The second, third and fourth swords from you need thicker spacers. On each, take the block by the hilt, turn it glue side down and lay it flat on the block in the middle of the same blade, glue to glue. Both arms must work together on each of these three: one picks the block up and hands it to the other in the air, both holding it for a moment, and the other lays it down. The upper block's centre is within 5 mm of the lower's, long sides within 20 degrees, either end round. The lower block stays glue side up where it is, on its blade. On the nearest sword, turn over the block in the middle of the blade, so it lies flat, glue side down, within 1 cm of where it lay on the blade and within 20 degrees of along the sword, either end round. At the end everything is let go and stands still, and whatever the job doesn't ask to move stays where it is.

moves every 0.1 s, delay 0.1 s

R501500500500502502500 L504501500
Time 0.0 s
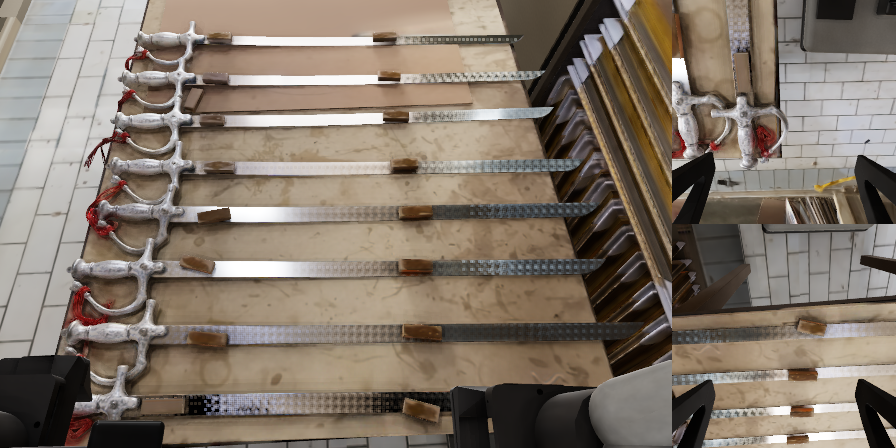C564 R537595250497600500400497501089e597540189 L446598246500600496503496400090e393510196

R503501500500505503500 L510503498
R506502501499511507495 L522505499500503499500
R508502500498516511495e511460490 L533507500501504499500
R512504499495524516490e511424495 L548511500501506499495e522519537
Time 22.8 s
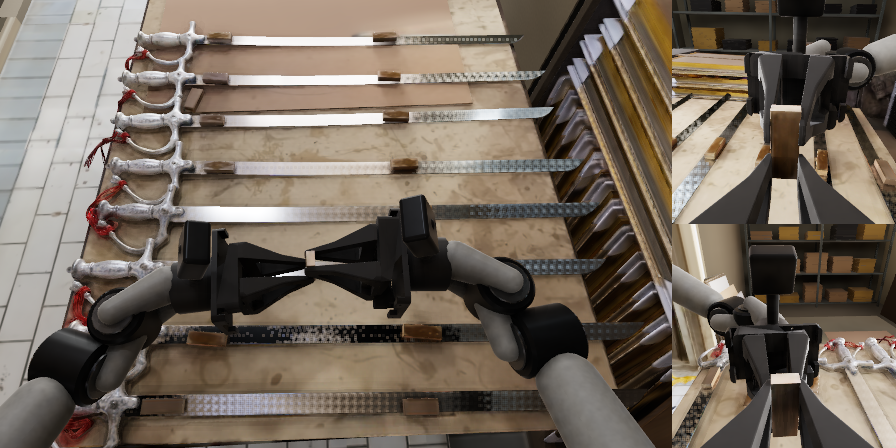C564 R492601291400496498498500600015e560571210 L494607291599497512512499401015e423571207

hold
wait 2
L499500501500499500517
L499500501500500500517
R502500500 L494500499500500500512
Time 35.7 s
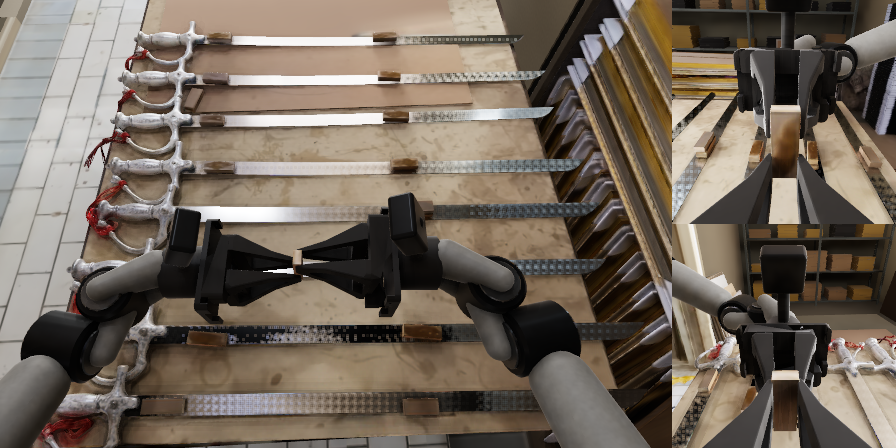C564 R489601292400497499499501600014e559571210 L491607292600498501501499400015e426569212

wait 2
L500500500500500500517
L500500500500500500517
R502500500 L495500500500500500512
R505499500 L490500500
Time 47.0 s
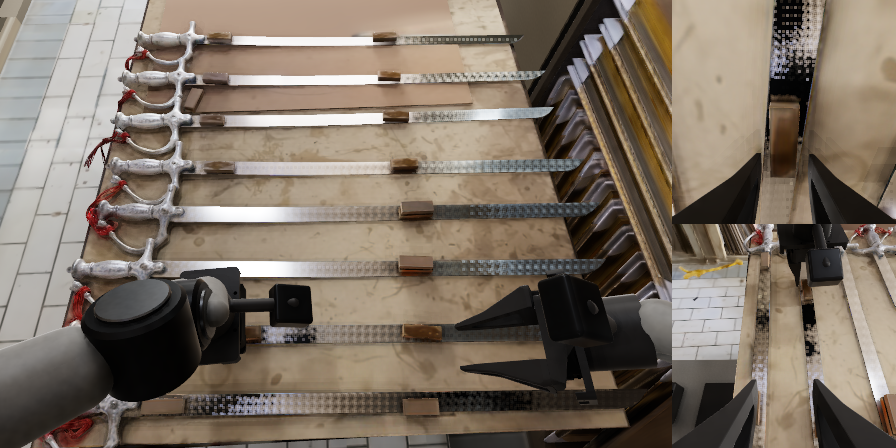C564 R529599270413549499499501600034e596533194 L467634279500600499511499401028e420540224

L500501500500500500490
L500500500500500500490
L500500500501500500492
L500500500501500500493
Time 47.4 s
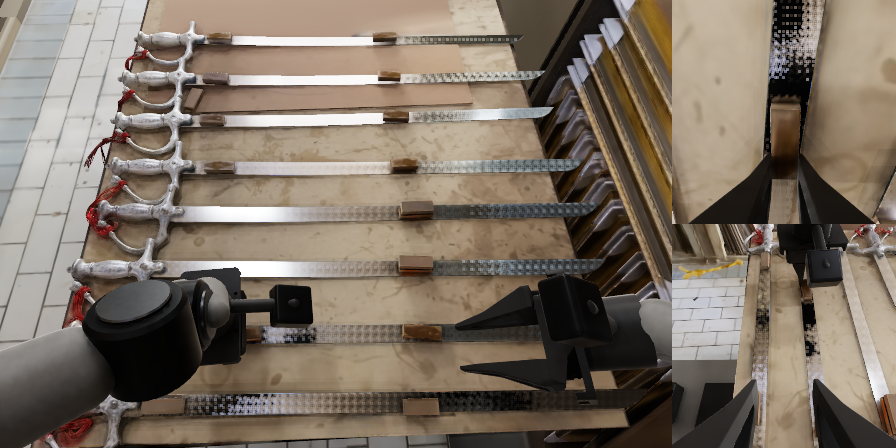C564 R529599270413549499499501600034e596533194 L467634279500600499511499401015e420540224

L499500500500500501493
L499500499500500501495
L500500500500500500505
hold
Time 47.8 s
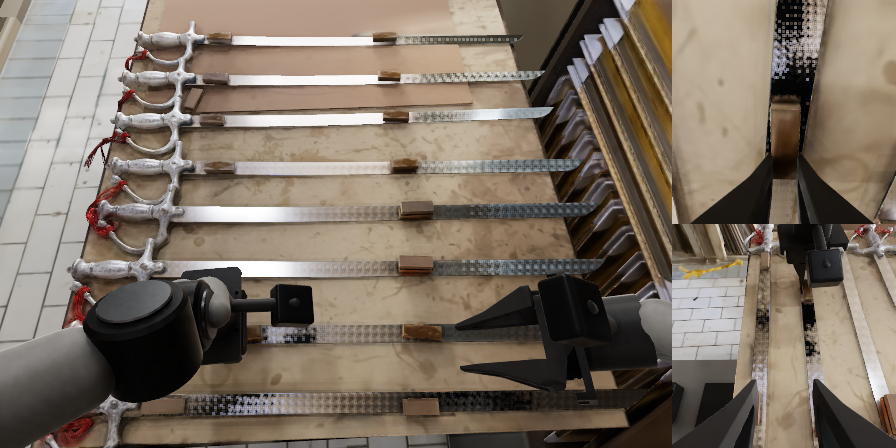C564 R529599270413549499499501600034e596533194 L467634279500600499510499401015e420540224

hold
L499497499
L500493500
L501485500500500498500
L499479500500500497500
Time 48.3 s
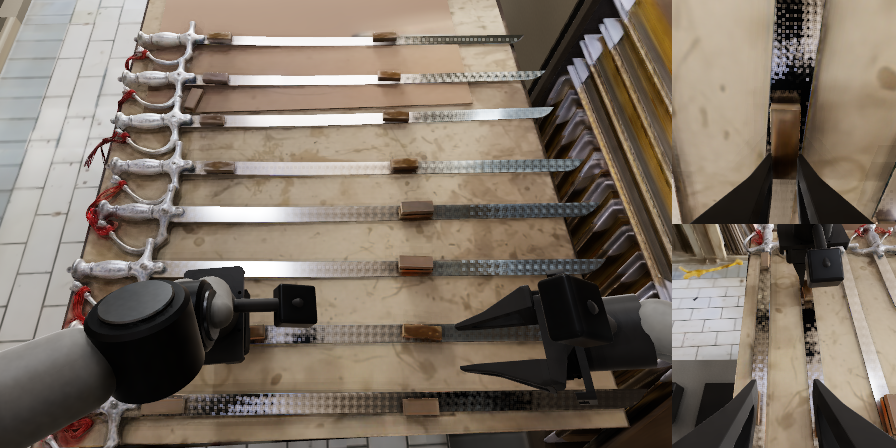C564 R529599270413549499499501600034e596533194 L469632280501600500509500400015e419540223

R497499500500500503500 L502479497499500490500
R493498500500500505500 L508481497500499483500
R486497500500500511500 L515484495500500472500
R478496500500500517500 L519490487499501464500
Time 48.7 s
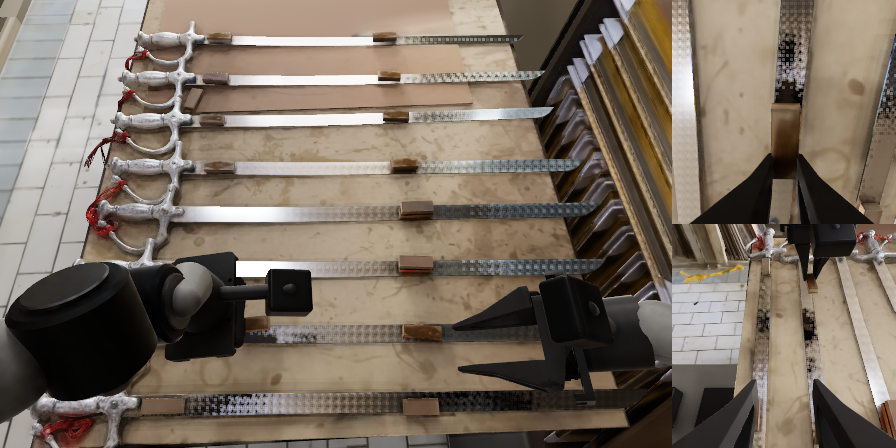C564 R527599270411545499498500600034e595535194 L473623280520598501508499400015e412538219

R472496500499501522500 L521489484499501457500
R468496499499500525500 L523488483500500454500
R468496500499500524500 L527486482500500452500
R469497501499501521500 L529487482500501451500
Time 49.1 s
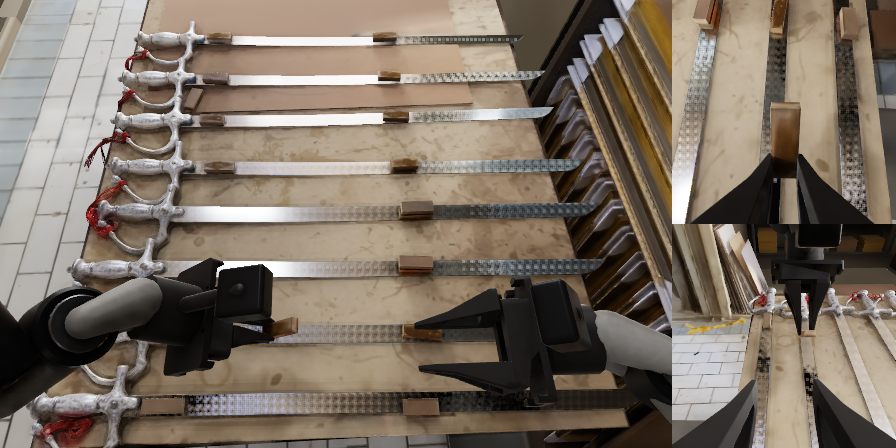C564 R517596269402517498498500600034e591547195 L485615276574568502503499400015e403546207

R473499501500501515500 L524490484499500456500
R477501501500500510500 L526490485499500461500
R485502502500500505500 L524488489500501469500
R489503501 L517489495501500476500
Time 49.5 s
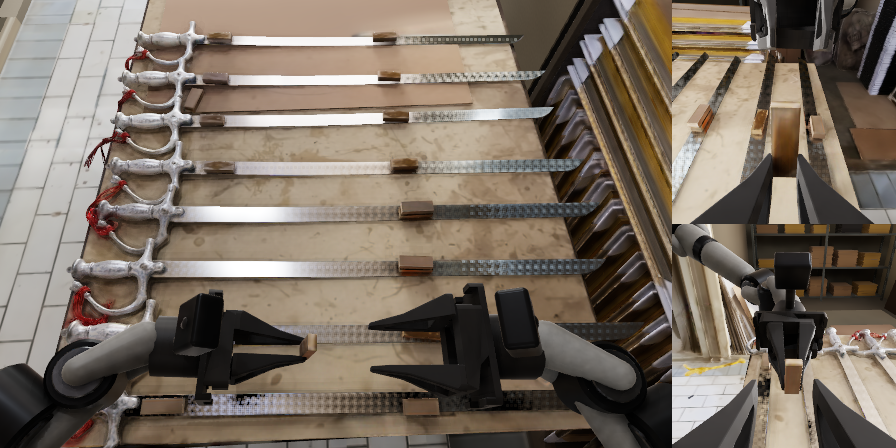C564 R507596269400499498498500600034e585558195 L494610270599516501501498400015e407562199

R494503501 L509493498501499486500
R496504500 L505495500500499493500
R498504501 L501497501
R499503501 L499498502
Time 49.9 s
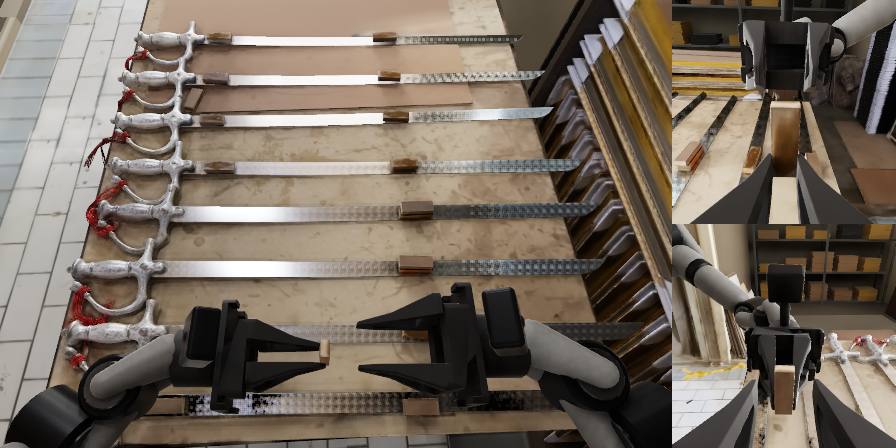C564 R505596269400497498498500600034e584560196 L498608269600500501501499400015e412570197

R499503500 L498499501
R499503500 L499499501
R499502500
hold
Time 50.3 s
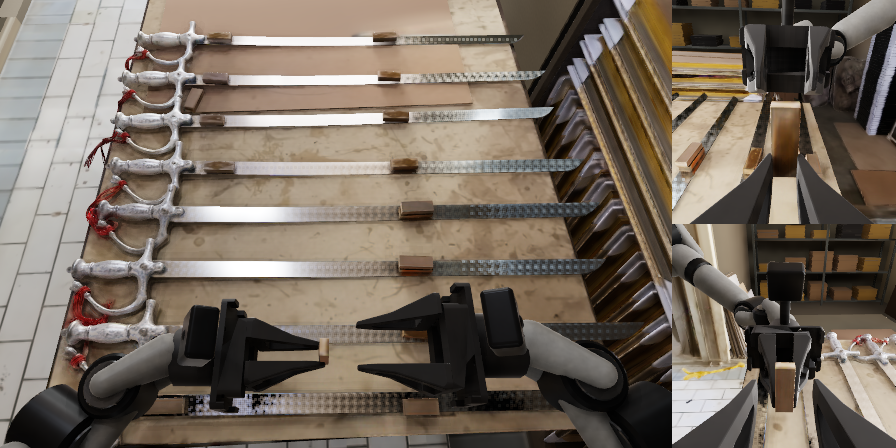C564 R505596270400497498498500600034e583560196 L498608269600499501501499400015e412570197

hold
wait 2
R498502500
R496503500
R490505500500500500495
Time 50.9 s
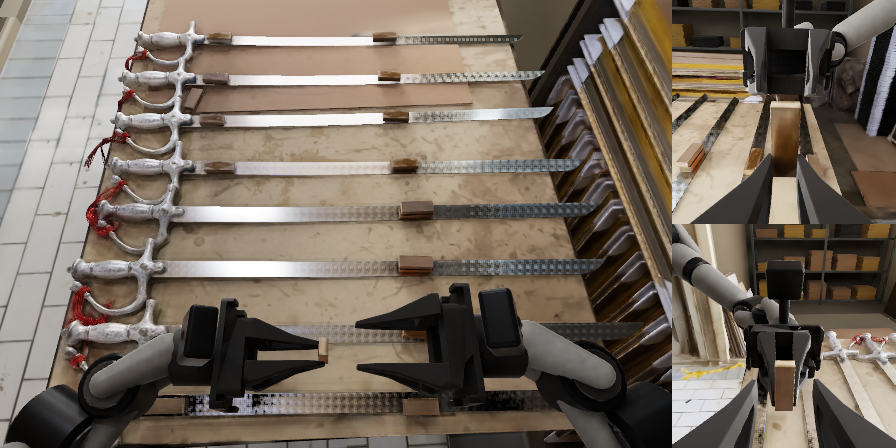C564 R504597270400498498498500600034e583560196 L498608269600499501501499400015e413570197

R486507499500500500495
R484508499499500501494
R484508499
R488506500
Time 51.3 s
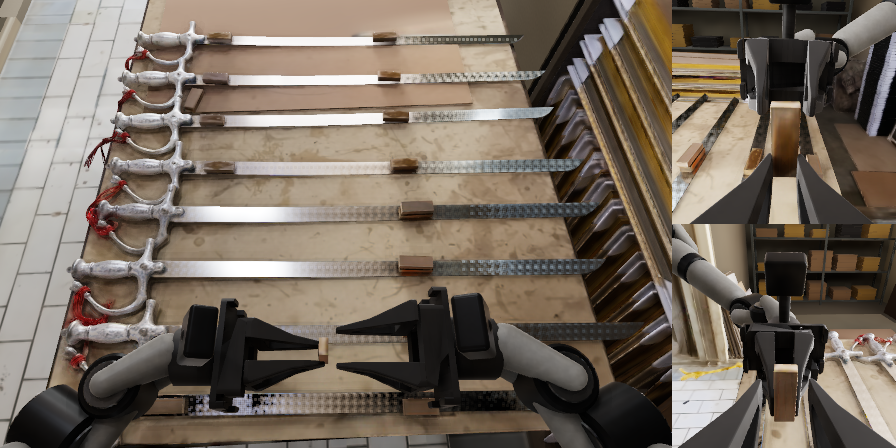C564 R499599270400497499499499600028e581563197 L498608269600499501501499400015e413570197

R492504500
R498502501500500500495
R499501500500500500495
R500500500500500500490
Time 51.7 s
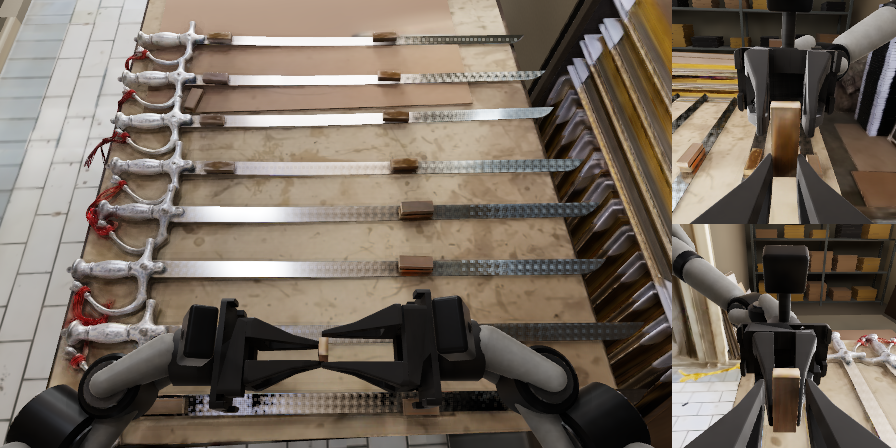C564 R497601269400497498498499600022e579564197 L498608269600498501501499400015e413570197

R500500500500500500490
R500500500500500500490
R500500500500500500492
R500500500500500500495
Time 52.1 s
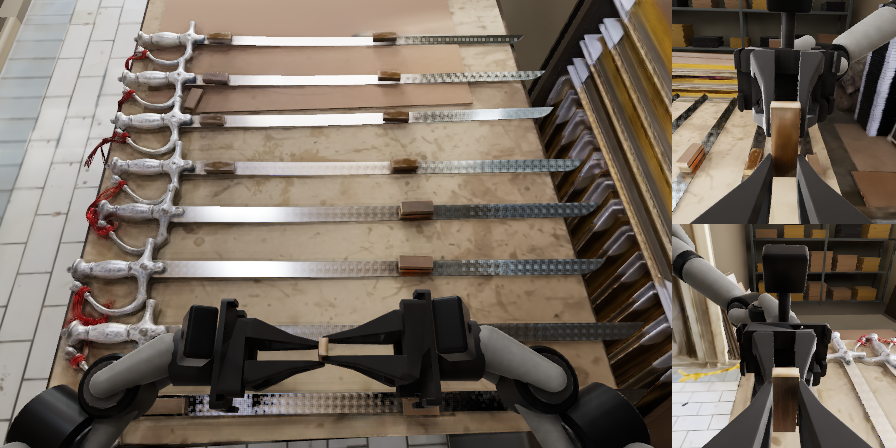C564 R497601270400497499499500600014e579564197 L498608269600498501501499400015e413570197

R500500500500500500495
R500500500500500500505
hold
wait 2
L500500500500500500517
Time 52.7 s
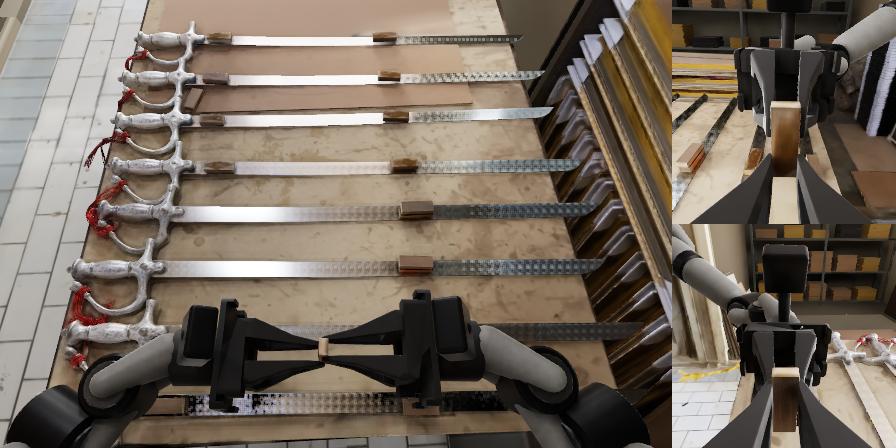C564 R497601269400497499499500600014e579564197 L498608269600498501501499400015e413570197

L499500500500500500517
R502499500 L494500500500500500513
R504499501 L489500500
R510500501500500498500 L478499500
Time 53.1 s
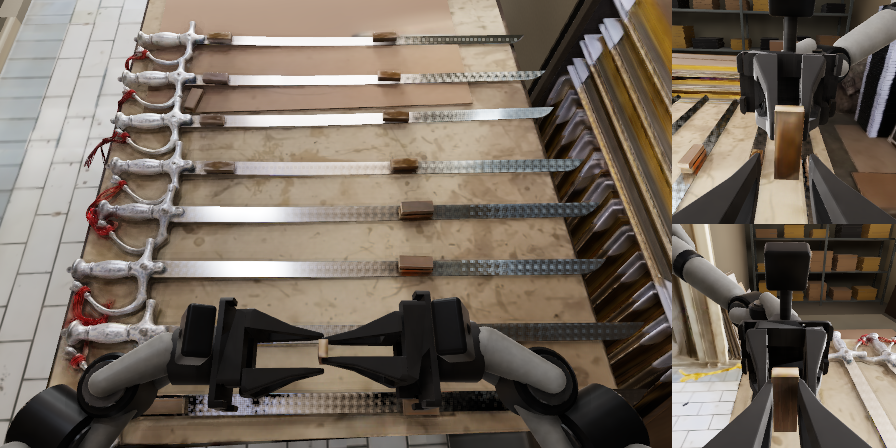C564 R497601269400497498499500600014e579564197 L497607270600498501501499400031e412570197

R516501501500500496500 L468500498
R520501501500500488500 L462498498
R521501501499500481500 L463495497
R521499502500500471500 L466491498
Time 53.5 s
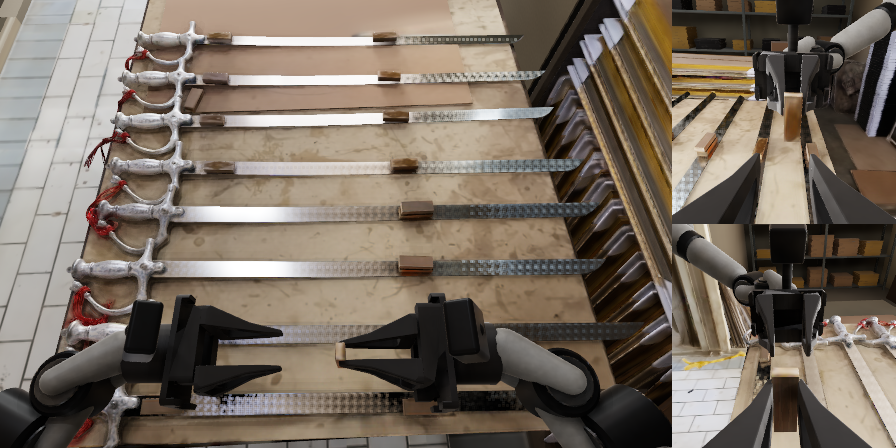C564 R502603269400507499499502600014e583559197 L486606270600498502502498400031e408567195

R522502501500500463500 L468490498
R527502502500500455500 L475493498
R530500504501501451500 L482495497
R531498504501501450500 L491498497
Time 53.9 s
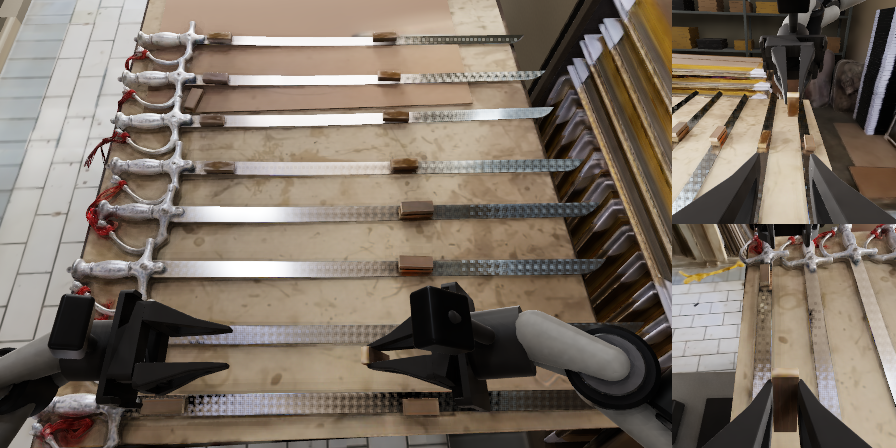C564 R511607269424566498501505600014e590538201 L474602270600498502502498400031e403562193

R529497504501501451500 L496499498
R524497505502501457500 L499500498
R513495504501499464500 L499500498
R507500505500499474500 L499500498
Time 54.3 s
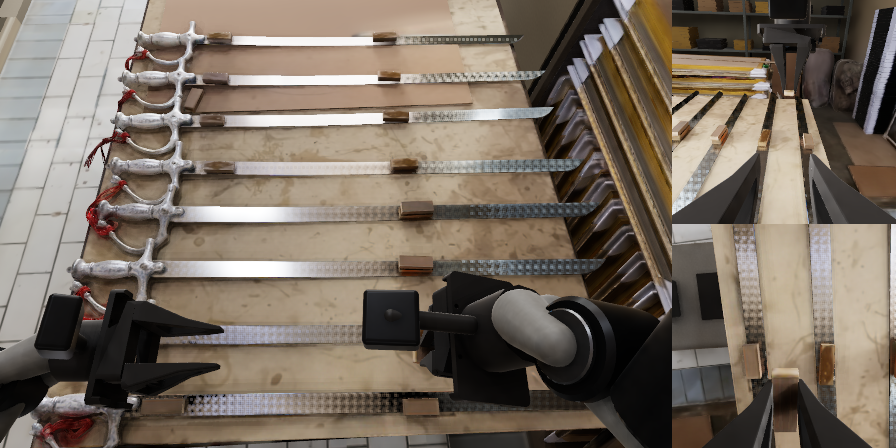C564 R523608269473596500505502600014e588527207 L473602270600498502502498400031e402562193

R505504508501500481500e479501523
R506508511501501489500
R501512508499500495500
R501512507
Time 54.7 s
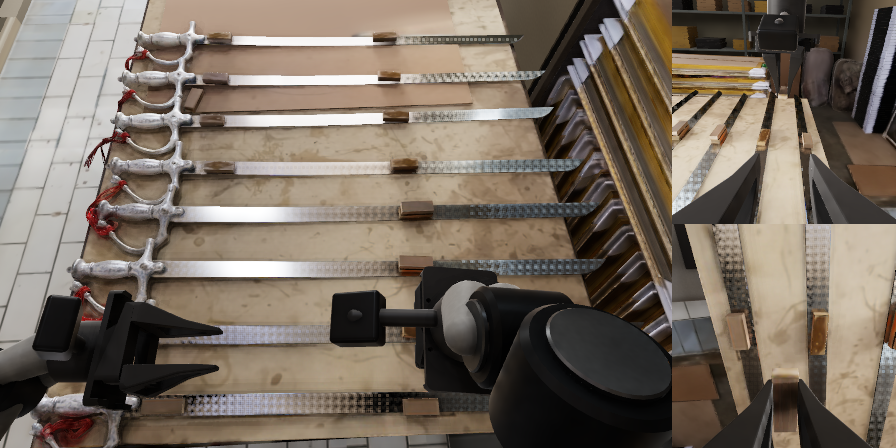C564 R526612273497600501506500600014e581528215 L473602269600498502502499400031e402561193

R500511505
R499507502
R499505500
hold
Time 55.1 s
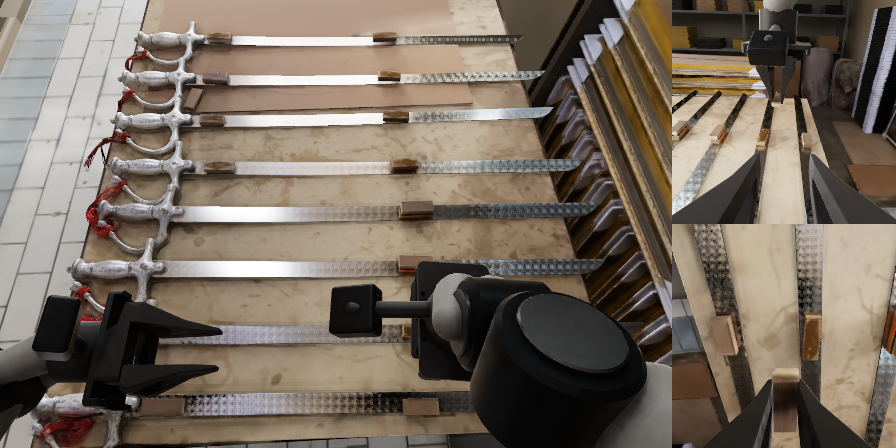C564 R525614274498600500506500600014e579530217 L473602269600498502502499400031e402561193

hold
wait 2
R501503502
R500505503
R500512506
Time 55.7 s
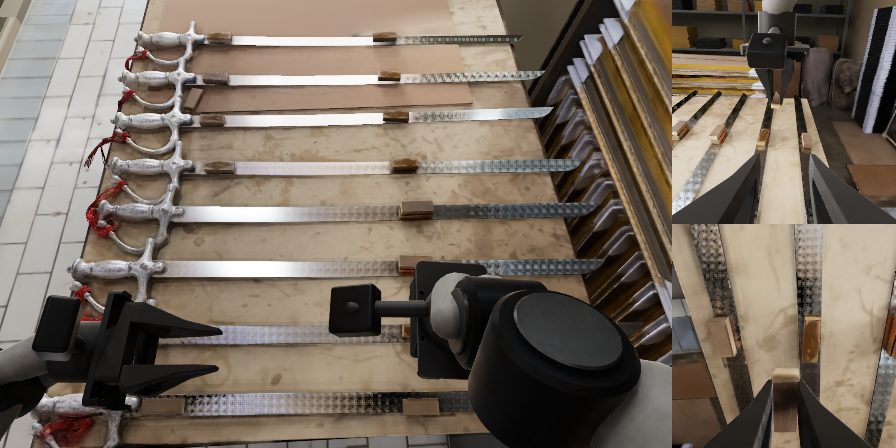C564 R526615275498600500505500600014e578530217 L473602269600498502502499400031e402561193

R498517509
R498522511
R497525512
R497523510
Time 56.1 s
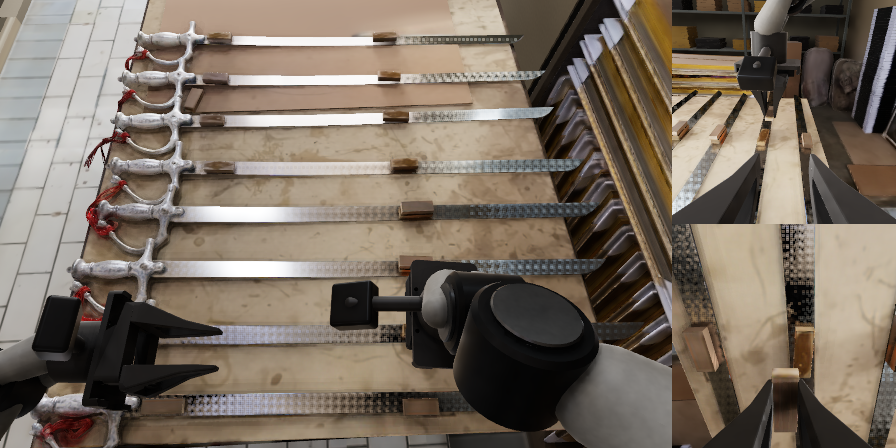C564 R526623278498600499505501600014e576535219 L473602269600498502502499400031e402561193

R498521508
R498513505
R499508504
R499502503
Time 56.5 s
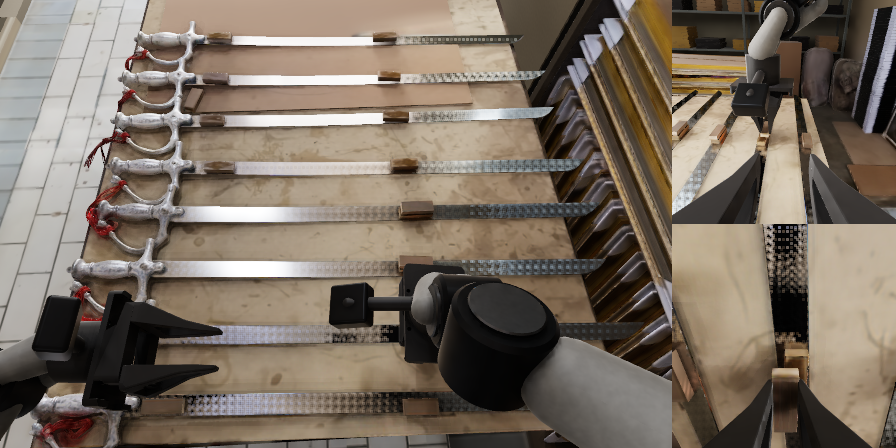C564 R525631280498600498505502600014e573540220 L473602269600498502502499400031e402561193

R499499504
R499498503
R499498503
R500498503
R500498503
R500499503
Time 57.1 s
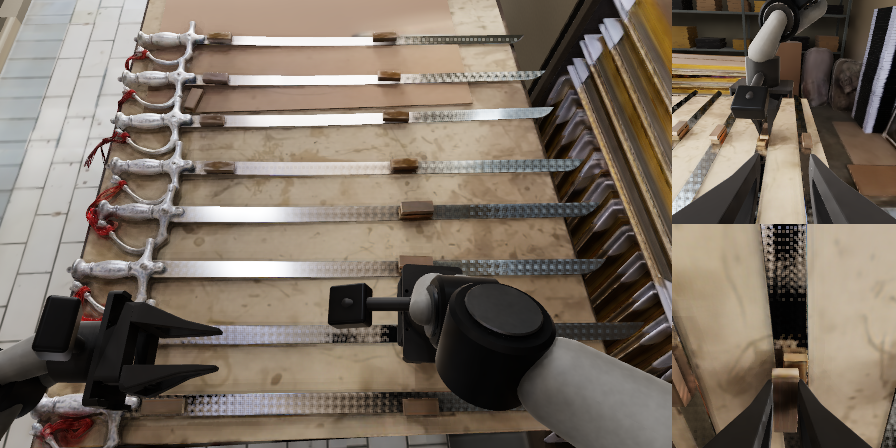C564 R525631280498600499505501600014e572540220 L473602269600498502502499400031e402561193

hold
hold
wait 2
R500501502
R500503503
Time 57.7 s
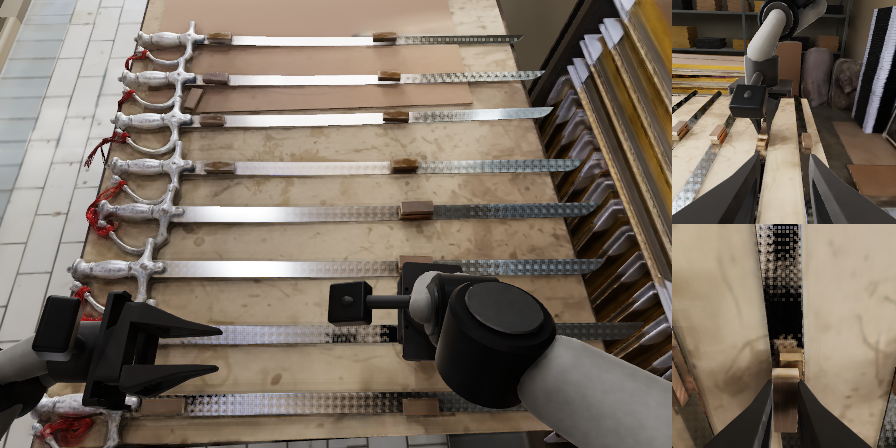C564 R525631281498600499505501600014e572540220 L473602269600498502502499400031e402561193

R499504502
R499504501
R498503500
hold
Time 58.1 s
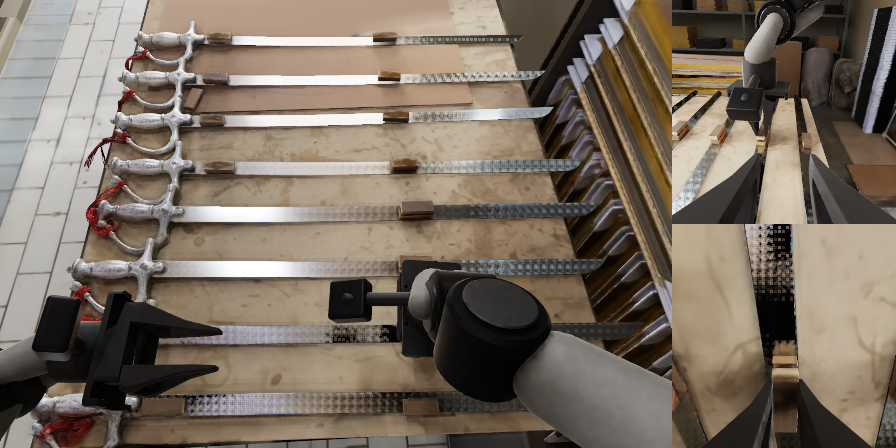C564 R525632282498600500505501600014e572541220 L473602269600498502502499400031e402561193

R499501499500500500521
R500501499500500500521
R500501499500500500515
hold
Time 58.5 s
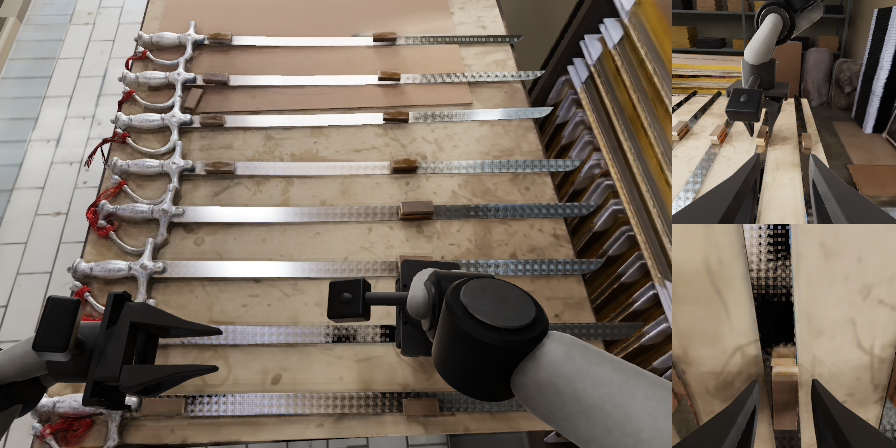C564 R525632282498600500505500600033e571541220 L473602269600498502502499400031e402561193

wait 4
R500499500
R501492500
R501486500
R499473501
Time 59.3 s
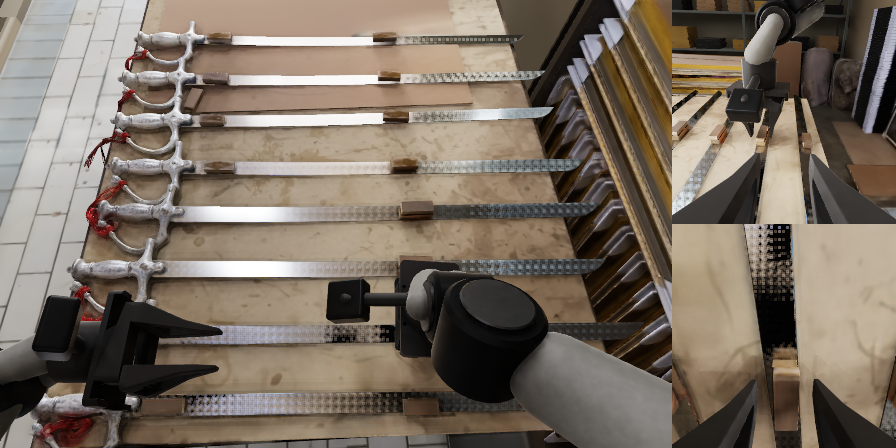C564 R524631282498600500505500600034e572540220 L473602269600498502502499400031e402561193

R501464502
R502459504
R502459507
R502465507
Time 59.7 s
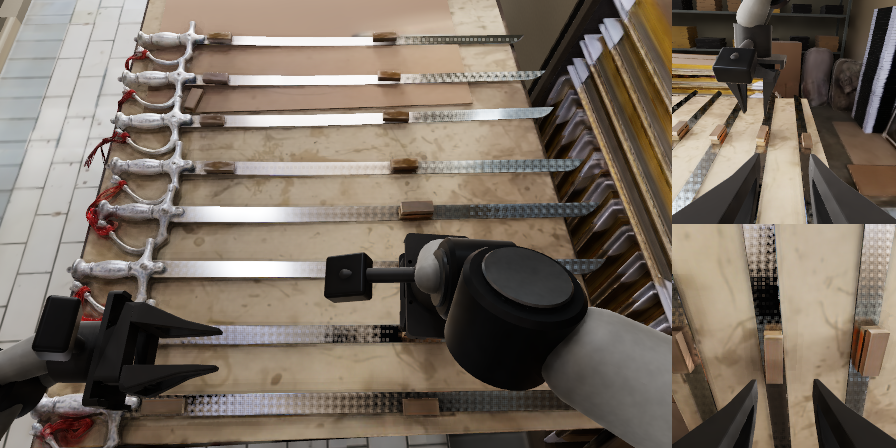C564 R524617284498600501505499600034e574533221 L473602269600498502502499400031e402561193

R500469507
R499481503
R500490501
R500497498
